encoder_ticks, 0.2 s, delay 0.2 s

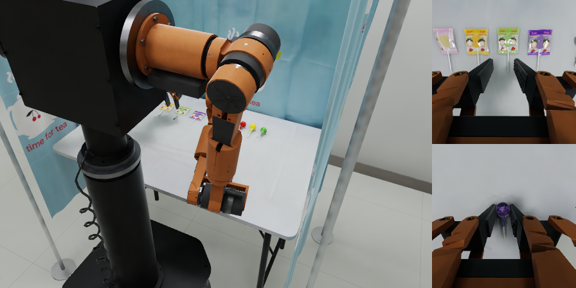R joints 102 -99 -102 -95 -17 104 64, 307 -217 20, 10 -16 -98, -83 -56 1, 23. L joints -118 -93 144 -77 -9 86 -52, 568 158 66, 26 -1 -97, -2 -100 0, 37. Camera -544 -562 902, 71 33 -63, 43 -90 1
3211,923,891,971,1860,3236,2780,23,705,992,3685,1173,1945,3031,1452,37

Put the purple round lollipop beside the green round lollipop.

3219,920,890,947,1856,3268,2772,12,705,992,3685,1173,1945,3031,1452,38
